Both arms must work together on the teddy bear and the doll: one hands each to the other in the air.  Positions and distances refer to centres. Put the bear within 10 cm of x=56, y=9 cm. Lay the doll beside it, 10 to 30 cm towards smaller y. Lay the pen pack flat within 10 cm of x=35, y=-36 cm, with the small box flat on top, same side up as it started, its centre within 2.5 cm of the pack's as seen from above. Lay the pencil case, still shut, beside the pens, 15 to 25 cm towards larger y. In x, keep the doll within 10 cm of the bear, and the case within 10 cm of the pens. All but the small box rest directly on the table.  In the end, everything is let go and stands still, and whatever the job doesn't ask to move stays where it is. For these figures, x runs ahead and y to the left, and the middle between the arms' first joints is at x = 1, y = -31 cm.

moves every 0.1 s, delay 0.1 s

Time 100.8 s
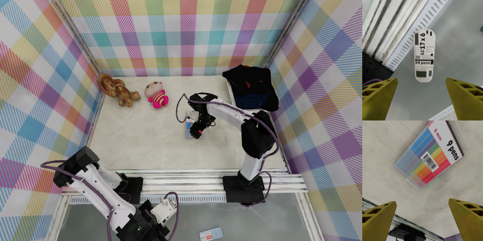C560 R524694339501600498565501576092 L470689235509599509566500425087

R502494504
R502494504
R502494504
R502494504
R502495504
R502495504
R501498503
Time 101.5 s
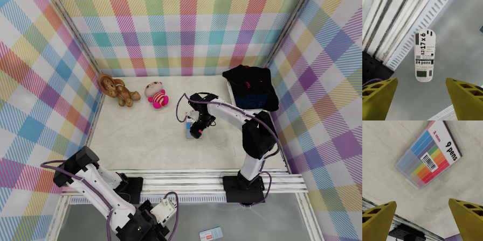C560 R524693339500600499565501576092 L470689235509599509566501425087

R501499503
R501499503
R501499503
R501499503
R501499503
R501499503
R501499502
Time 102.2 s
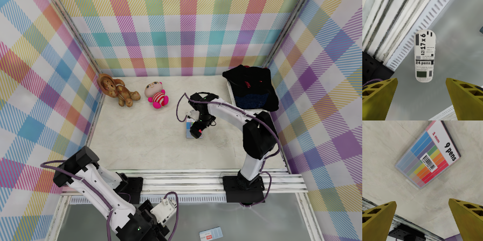C560 R525693339500600499565501576092 L470689235510599509566501425087

R500499502
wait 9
L507513502496500505500
L513525505492501510500
L513533503491501510500
L508538497492504509500
L502535490493506506500
L502532488493505503500
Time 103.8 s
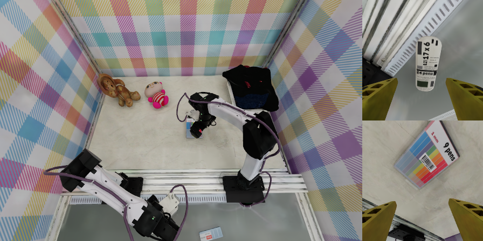C560 R525693339500600500565500576092 L473696239502600506569503428087

L503524491494504502500
L502523492495503502500
L503522492495502501500
L500524493496502502500
L499520494497502502500
